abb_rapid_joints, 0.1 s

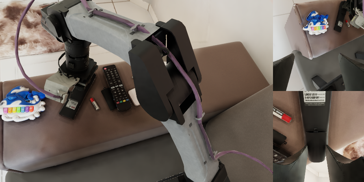R joints 30 135 114 -75 -12 -115, 387 -3 37, -18 14 -97, 58 81 1, 32. L joints 42 91 90 -81 52 46, 283 324 245, 59 -53 -61, -30 -84 45, 81. Camera 68 5 578, 39 -26 -88, -30 -94 15
T_ROB_R: MoveAbsJ [29.9,134.6,114.2,-74.7,-12.0,-115.2], vmax, fine, tool0;
T_ROB_R: g_MoveTo 32.3;
T_ROB_L: MoveAbsJ [41.9,90.8,89.8,-81.1,52.1,45.9], vmax, fine, tool0;
T_ROB_L: g_MoveTo 81.4;

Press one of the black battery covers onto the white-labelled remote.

T_ROB_R: MoveAbsJ [30.1,137.7,114.4,-74.4,-12.2,-114.6], vmax, fine, tool0;
T_ROB_R: g_MoveTo 26.9;
T_ROB_L: g_MoveTo 82.1;
